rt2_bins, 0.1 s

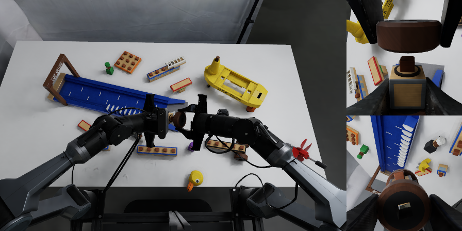R 234 -41 233, 36 69 -63, -91 13 -38, 51. L 252 12 208, 42 -60 -68, -84 1 -53, 31. Camera -6 2 851, 38 -2 -92, -1 -100 2

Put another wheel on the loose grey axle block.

0 128 128 128 128 128 128 229 128 128 128 128 128 128 255
